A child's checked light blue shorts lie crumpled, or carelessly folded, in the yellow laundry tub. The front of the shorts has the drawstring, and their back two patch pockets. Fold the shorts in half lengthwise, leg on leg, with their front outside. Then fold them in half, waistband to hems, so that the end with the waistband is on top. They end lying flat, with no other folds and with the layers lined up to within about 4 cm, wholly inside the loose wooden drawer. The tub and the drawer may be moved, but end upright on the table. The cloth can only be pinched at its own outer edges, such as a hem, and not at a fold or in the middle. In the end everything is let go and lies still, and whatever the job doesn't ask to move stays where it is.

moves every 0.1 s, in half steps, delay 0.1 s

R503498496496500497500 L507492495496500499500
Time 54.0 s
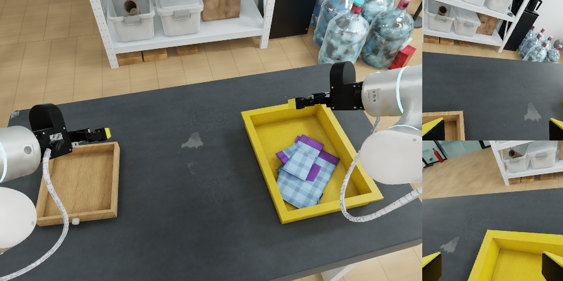C554 R559665399436558550576540551085e647572281 L427665372536560571591461487085e372588225

R505496493493502493500 L516484488492502497500
R508486487490504486500 L527462480488502496500
R511482479486504482500 L534448472485502494500
R510480487492502487500 L520452485492502499500
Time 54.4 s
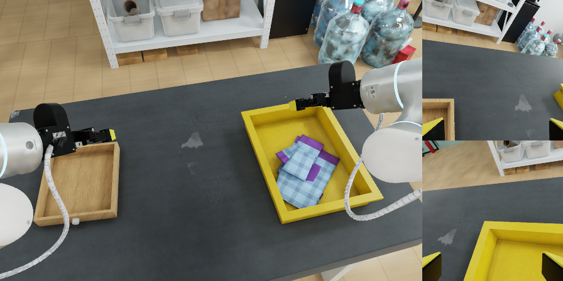C554 R560665396442568545581538545085e645568278 L434662367540566563589456490085e374585222

R512478490491504489500 L520450485492500497500
R517484482486506484500 L530454474484502496500
R512478484486504482500 L534446474484504496500
R510474483486504484500 L533438478486502496500
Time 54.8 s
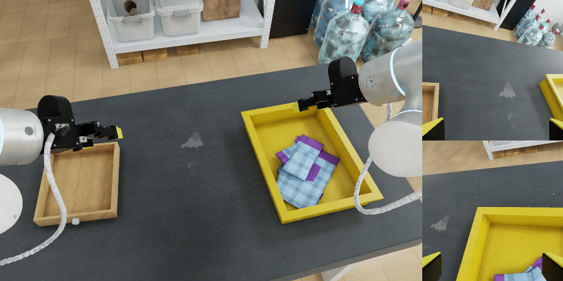C554 R563663391452578539586533539085e643563272 L440654362543571555587452493085e377580218

R512472486486504484500 L536438475485502494500
R512472488488504484500 L534442476487504494500
R510472487488504484500 L535440479487502494500
R510474485486504482500 L540440475485502494500
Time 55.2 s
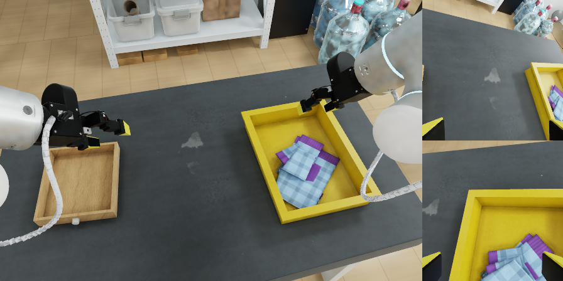C554 R566661387463588530591526533085e641560268 L448646355548576544585447499085e379576214

R508472489488504484500 L540440477487504494500
R506472489488504484500 L540438477487504494500
R508474485484504482500 L540438475485502494500
R506474487486504484500 L540440477487502494500
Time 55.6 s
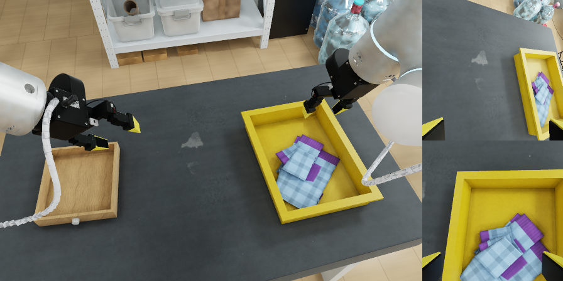C554 R569659382477595520595518528085e637558266 L456636349552579532582444505085e381574213

R501472490488504484500 L540442477487504494500
R502476486486504484500 L542444476485504492500
R502476488488504484500 L541446480487502492500
R496480497495502491500 L526466489494502497500
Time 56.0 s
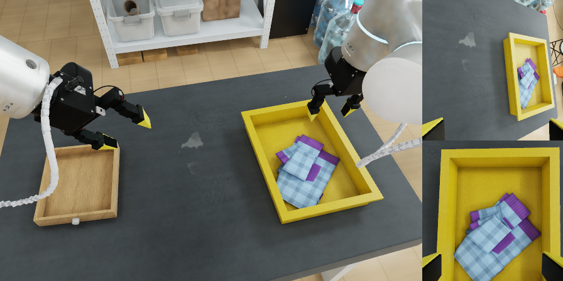C554 R572655378489599509597509523085e631557266 L464626343557579522579440511085e382573214

R496484497497502494500 L521474491494502497500
R501490490493502491500 L522476487490502497500
R501490492493502493500 L522474489492502497500
R497488495495502493500 L519474493494502497500
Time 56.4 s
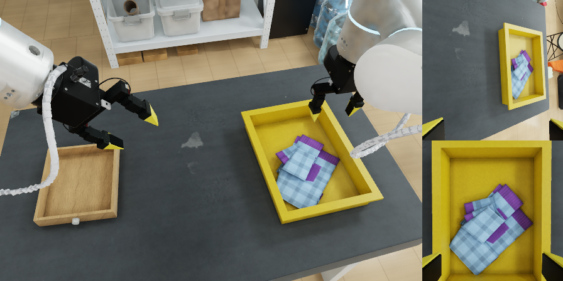C554 R572654377494600505598505521085e627556267 L468622340558579517579440513085e383573215

R498490498497502495500 L515480492
R498494500497502495500 L513484496498502498500
R498494498 L511488493496502497500
R498496498498500498500 L508488497
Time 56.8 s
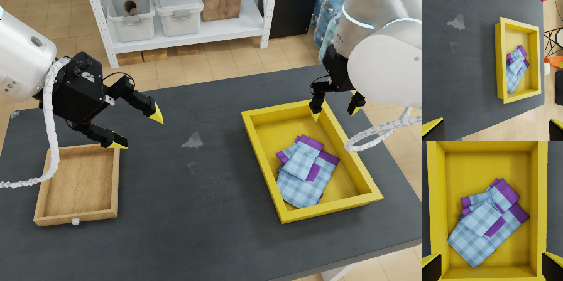C554 R572652376498600502598502520085e624556267 L470619339560579514578439514085e384573216

R499496496496500497500 L508490497498500500500
R498496498 L511488495496500499500
R498496500498500498500 L511488495
L508490499
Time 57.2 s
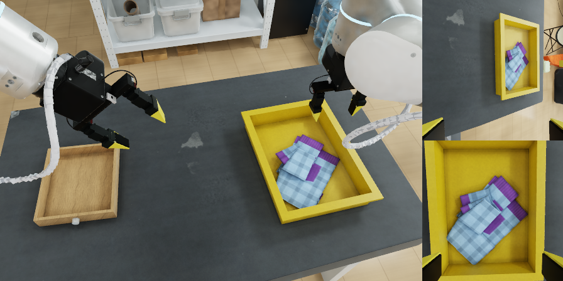C554 R573652375499600500598500520085e623555267 L471618338560579512578439516085e384573216

L504494499
hold
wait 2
R502508502500496498491
R506516503501492496491
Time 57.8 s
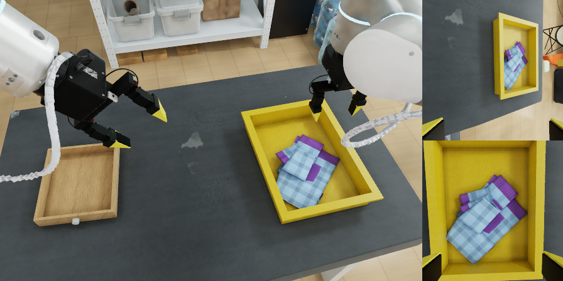C554 R573652375500600500598500521081e622556268 L472617337560579512578439516085e384572216

R513538506503484494486
R519554509503478492490
R525572506501474490485
R527578508503472490490
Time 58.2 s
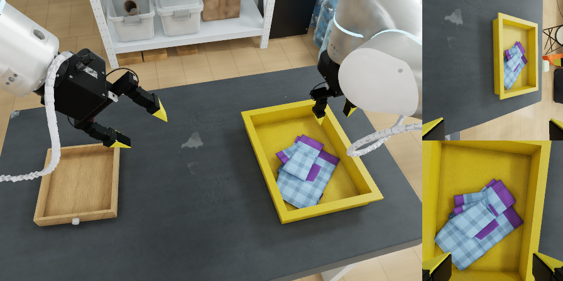C554 R575660379504600505593495536063e622556269 L472617337560579512578439516085e384572216

R520558499501482494495
R523558497499482492490
R525562512503474490490
R522556503501482494495
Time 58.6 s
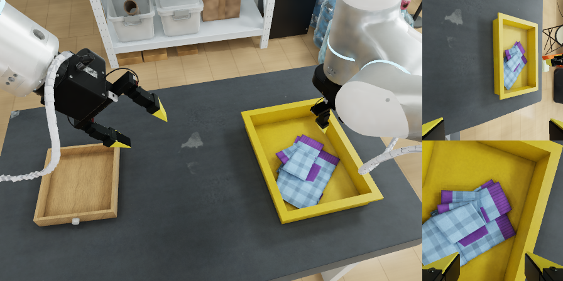C554 R578670381508599509585489552049e622558272 L472617337560579512578439516085e384572216

R525562497501482494490
R527566510505474491490
R524558499501482492495
R529560496499484492490
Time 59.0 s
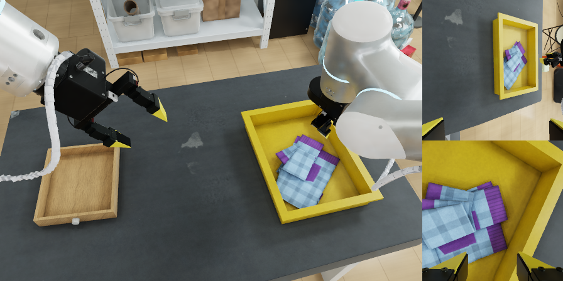C554 R582681382511599513576484563039e622560276 L472617337560579512578439516085e384572216

R525554508501480492490
R526558502501482492495
R521538497499490496500
R517532494499492496500
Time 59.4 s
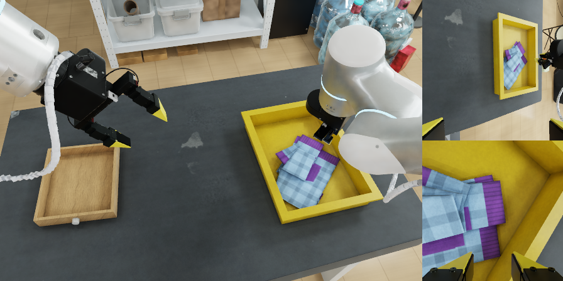C554 R585690384513598516567480572030e621561279 L472617337560579512578439516085e384572216

R512526504503490496500
R514530500501490496500
R516528498499494496500
R514522502501496496500
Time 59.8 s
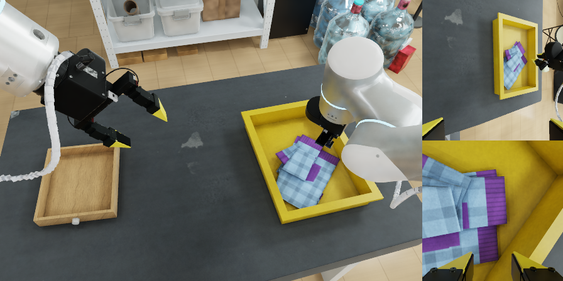C554 R587694385513597518561478576030e621562280 L472617337560579512578439516085e384572216

R510516501500496498500
R510514499500496498500
R510514501500496498500
R508516499500496498500
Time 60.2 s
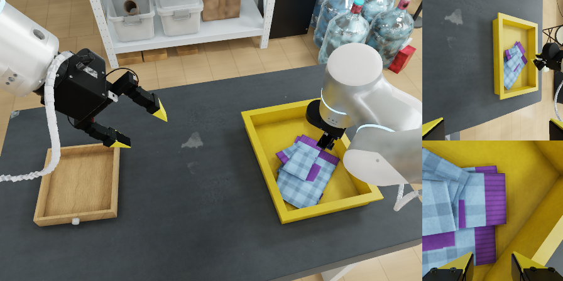C554 R587696385514597519558476578030e621563281 L472617337560579512578439516085e384572216

R508514501500496498500
R508510499
R506506499
R504502499
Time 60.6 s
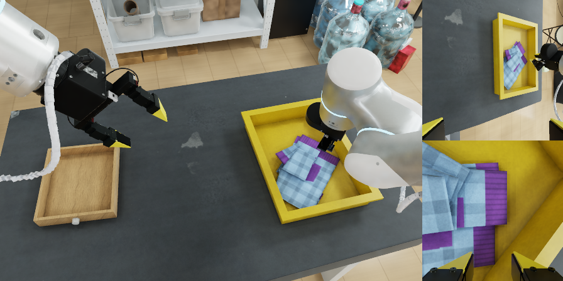C554 R588698386514597520557476579030e620563282 L472617337560579512578439516085e384572216

hold
hold
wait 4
R502512502
R503524505
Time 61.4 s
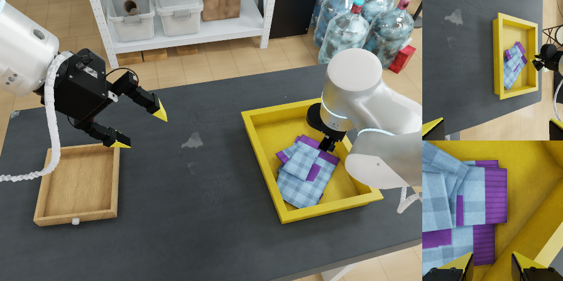C554 R588698386513597520557476579030e620564283 L472617337560579512578439516085e384572216

R511544506
R515550506498498498500
R518546504
R512528504
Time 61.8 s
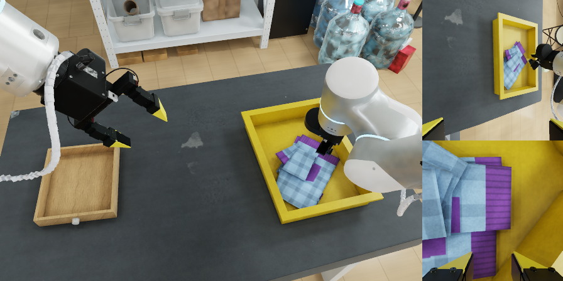C554 R589706387514597520555476580030e617566286 L472617337560579512578439516085e384572216

R508522503
R503520506
R505522505
R506520503
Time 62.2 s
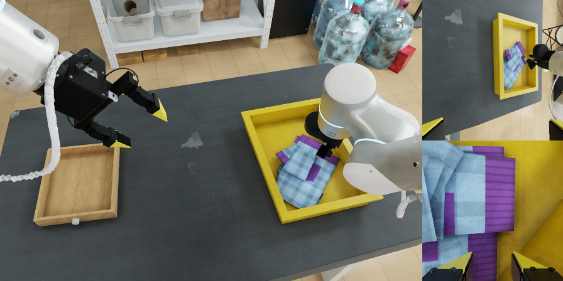C554 R590710388514597520555476580030e616568289 L472617337560579512578439516085e384572216

R504516503
R504514503
R504514503
R504514503
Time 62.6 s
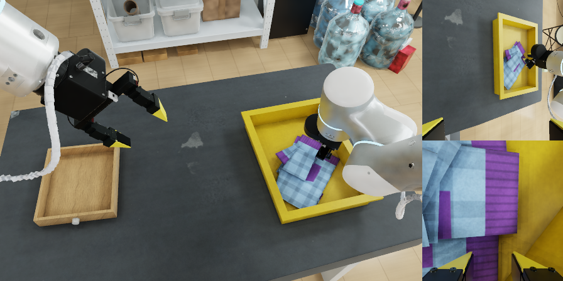C554 R591712388514597520555476580030e615569291 L472617337560579512578439516085e384572216

R504512503
R504508503500502500470
R504504503500502500470
R504502501500500500484
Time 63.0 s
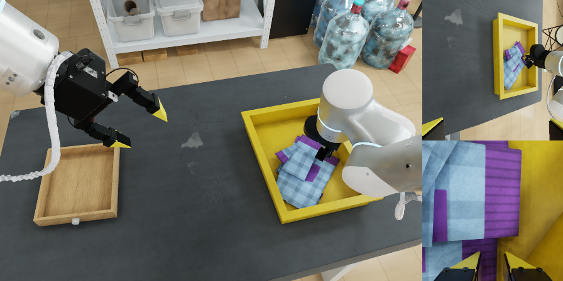C554 R591714388514597520556476579011e614570291 L472617337560579512578439516085e384572216

R502500500500500500490
R502500500500500500490
R500500500500500500490
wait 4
R498488498 L500500500502504498500
R497474495 L500500500504508499500
R487448492498496502490 L498502500508514501500
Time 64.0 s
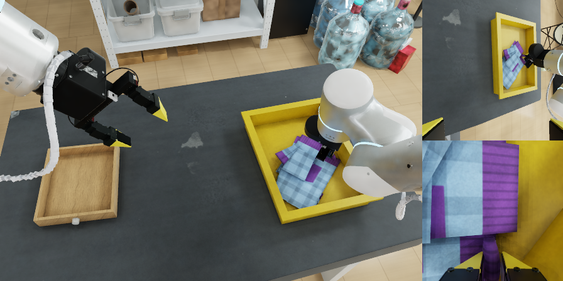C554 R592712388515597519556476579011e616569290 L472617337561579512578438513085e384573217

R481430489498492502490 L496502497514520500500
R478444495499494504490 L498500500510514499500
R473442494497486506490 L496502497510516499500
R473434488493478505490 L496500497514524500500
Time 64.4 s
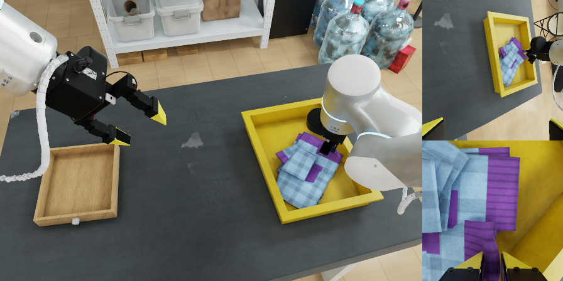C554 R590702385514598516550479584011e621565284 L472617337562578511579438496085e384573217

R470438496497484506490 L496500499510518501500
R464434497495480507490 L496498501512518500494
R467430489489470507490 L498498498518526501494
R470440500495480507490 L498500498512516500500
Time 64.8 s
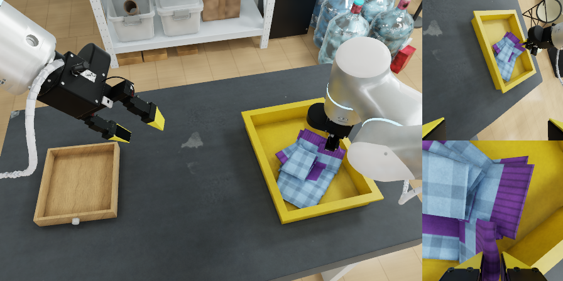C554 R587691382509599510535487593011e629564280 L471617336563577508577440477080e383574218

R465436501497480508490 L496500499512516500500
R469432492491472507490 L494500497516526500500
R470440500495480507490 L496500497510518501500
R467436501497480508490 L496498501512516500500
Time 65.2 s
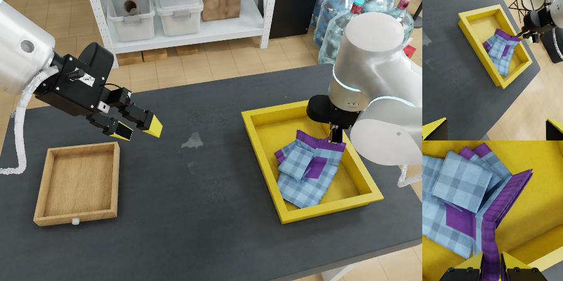C554 R582681381504600506521493598011e634563277 L471617336564577507573443463079e383574218

R469432490491472505490 L498500498518526501500
R472442498495480505490 L496502497510518501500
R467436501501478506490 L496500499512518500500
R471434490497470504490 L496500499518526501500
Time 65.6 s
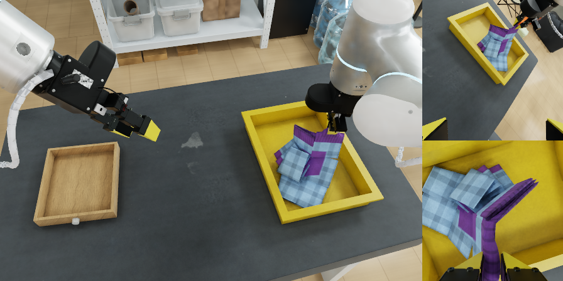C554 R579671379501600500503500600011e637563274 L470617335564576505566448445079e383575219

R475446494499480504490 L496502497510516499500
R470440496503478505490 L498498500512516500495
R472436486500468502490 L496500499518526501495
R475448490501478504490 L498500498512518502500
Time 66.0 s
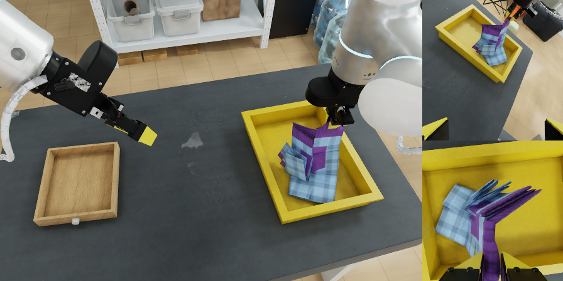C554 R576661376501600498484502599011e640562272 L470617334565576502555455430075e382575219

R471442494503478505490 L498500500510516499500
R474436486502468502490 L496500497516526500500
R475448492503478505490 L496500499510516499500
R471442490503478505490 L498500502512516500500
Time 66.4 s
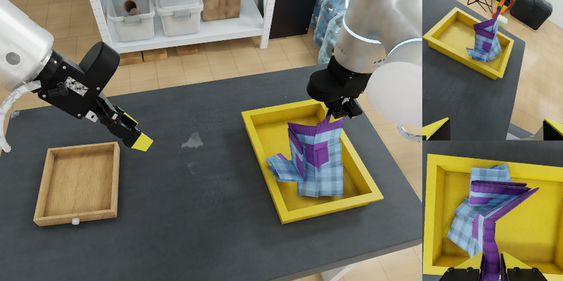C554 R571651374499600500467500595011e642562269 L470616334565576500546461420075e382575220

R474438484502468502490 L496500499518526501500
R475448492503478505490 L496500497512518502500
R471444490503478505490 L498498500512518500495
R474438482500470502490 L496500497516526500495
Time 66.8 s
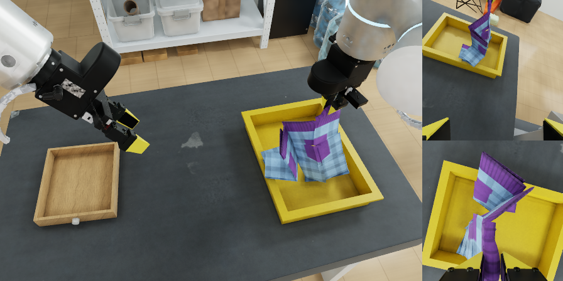C554 R568643372498600499450500587011e643561268 L469616333564577498533471410073e382576220

R475446490502480502490 L496502499510516501500
R469442490503480505490 L498500502510516499500
R469442479501472506490 L498500500516524500500
R470444484503478506490 L496502499512518500500
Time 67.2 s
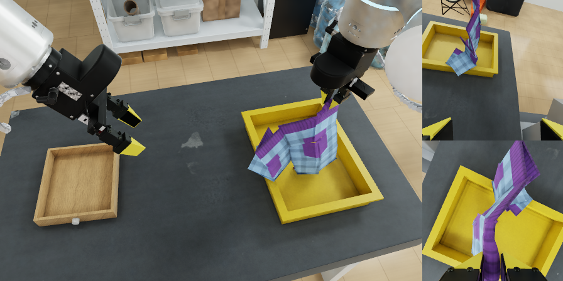C554 R564633368497600498435500576011e644561266 L469616333563577496518480404071e381576221

R467440479505478507490 L498500498512516500500
R461440472503474506490 L496500497514520500500
R459436472503476506490 L497500495512520502500
R457434472503476508490 L496500497510518501500
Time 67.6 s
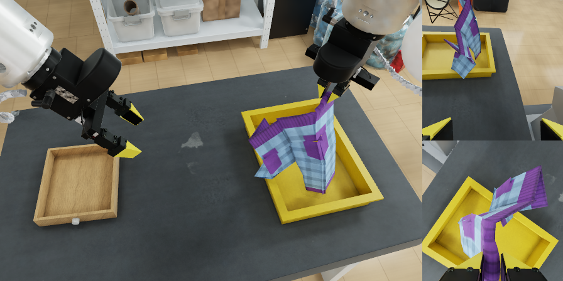C554 R558623364494600498424496564011e645561264 L468616332563578494505489401071e381577221

R458434470503474508490 L498498502512516500500
R460434470503476508490 L498500500510514499500
R454438467503478508490 L498502500508510501500
R450442465503478510490 L498502498506508501500
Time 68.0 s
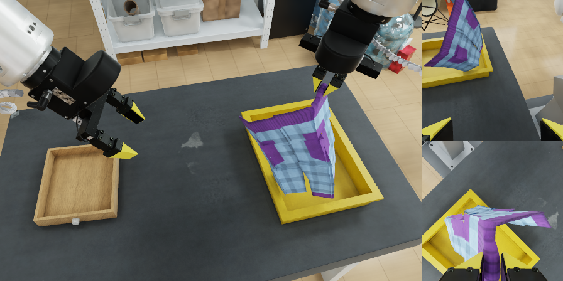C554 R551612358489599497414492550011e644560263 L468616332562578494496496400071e381577222

R451446463503478508490 L498500498504508501500
R449452459503480508490
R444458456503482510490
R444464454503482510490
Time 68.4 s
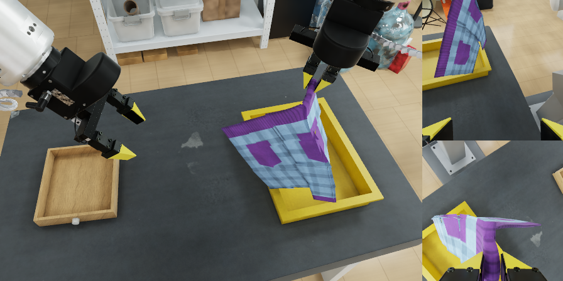C554 R542604350483598496409486538011e643559262 L468616332561579493493497400071e381577222

R464476471503488506490
R467480473501492504490
R467482473501492506490
R467482473501490506490
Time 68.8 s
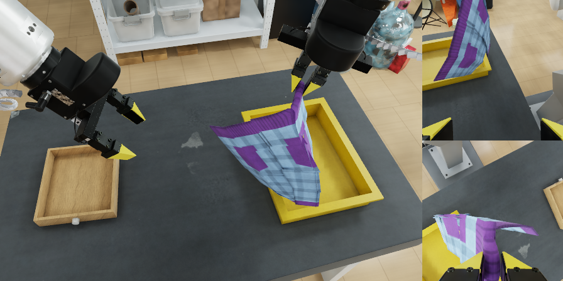C554 R536600345479598496407481532011e643559261 L468616332561579493492497400071e381577222

R471486476501492504490
R478488481501494504490
R482490483501494504490
R484492486
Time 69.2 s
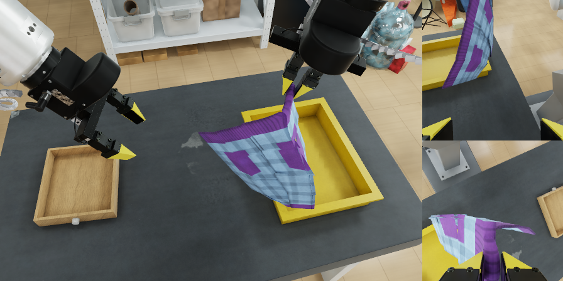C554 R532598342476597495406479527011e643559261 L468616332561579493492497400071e381577222

R486492488
R486492488502496502490
R486492488
R488492488500496502490
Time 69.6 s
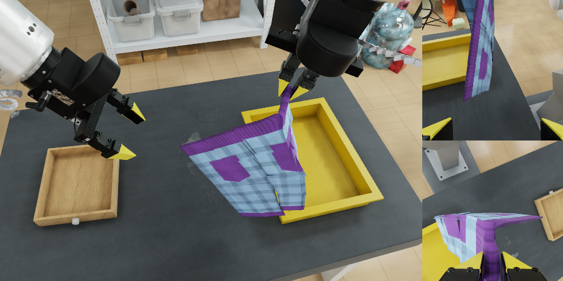C554 R530597340476597495406478526011e643559261 L468616332561579493492497400071e381577222

R488494488
R491494493
R495496495
R497496495
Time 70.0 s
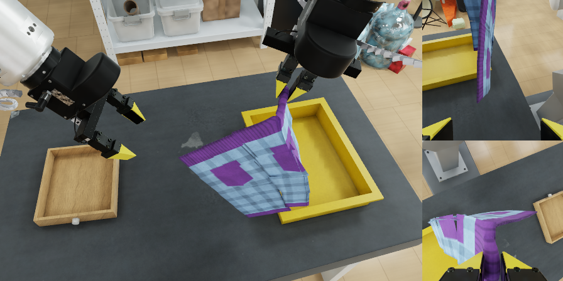C554 R529597339475597495406477525011e643558260 L468616332561579493492497400071e381577222

R497496495
R497496495
R496498497
hold
